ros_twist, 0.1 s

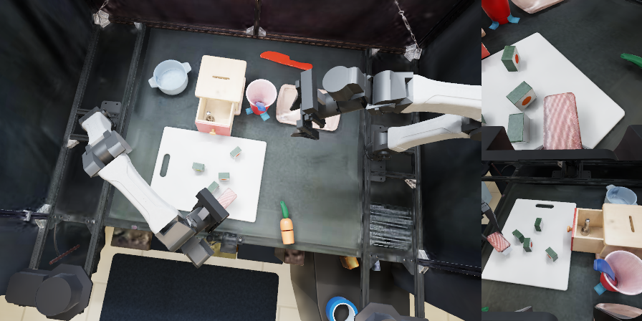R 1 -149 224, -6 76 -65, 100 7 -2, 74. L -239 50 57, 58 -52 -63, -68 -73 -2, 39. Camera -294 -23 954, 23 1 -97, 9 -100 1

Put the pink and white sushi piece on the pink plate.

right_twist: {linear: {x: -0.002, y: -0.018, z: -0.052}, angular: {x: 0.09, y: 0.04, z: 0.23}}
right_gripper: {position: 0.074}
left_twist: {linear: {x: 0.096, y: -0.050, z: 0.037}, angular: {x: -0.01, y: -0.01, z: -0.26}}
left_gripper: {position: 0.001}
